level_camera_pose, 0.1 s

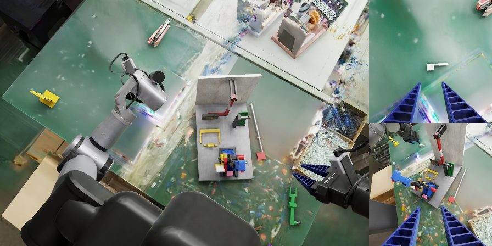R 322 825 103, -61 63 48, 75 28 60, 40. L -178 1061 451, -24 86 44, 88 0 47, 40. Camera 1130, 0 96 28, 100 0 0
R580706276439563548575528560040 L456765363476586544588500547040

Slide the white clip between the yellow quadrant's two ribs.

L455769365476586544588500547041
